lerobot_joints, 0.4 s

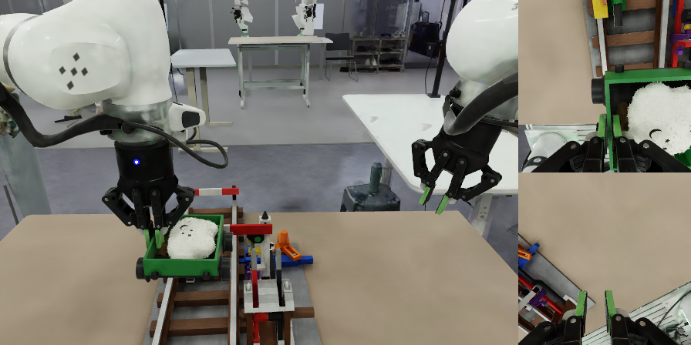R joints 6 -26 1 -133 11 114 46, 443 -316 240, 11 18 -98, -65 -73 -21, 19. L joints -76 -22 35 -125 13 107 -46, 375 133 214, -1 2 -100, 2 -100 -2, 5. Camera -108 -34 557, 90 1 -43, 1 -100 -1
{"right_j1.pos": 5.6, "right_j2.pos": -25.7, "right_j3.pos": 0.7, "right_j4.pos": -132.8, "right_j5.pos": 10.9, "right_j6.pos": 114.3, "right_j7.pos": 45.5, "right_grip.pos": 23, "left_j1.pos": -75.8, "left_j2.pos": -21.6, "left_j3.pos": 34.7, "left_j4.pos": -125.2, "left_j5.pos": 13.5, "left_j6.pos": 106.6, "left_j7.pos": -45.5, "left_grip.pos": 6}

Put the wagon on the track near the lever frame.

{"right_j1.pos": 5.6, "right_j2.pos": -25.7, "right_j3.pos": 0.7, "right_j4.pos": -132.8, "right_j5.pos": 10.9, "right_j6.pos": 114.3, "right_j7.pos": 45.5, "right_grip.pos": 23, "left_j1.pos": -75.2, "left_j2.pos": -20.5, "left_j3.pos": 35.3, "left_j4.pos": -132.0, "left_j5.pos": 13.3, "left_j6.pos": 114.7, "left_j7.pos": -47.9, "left_grip.pos": 0}
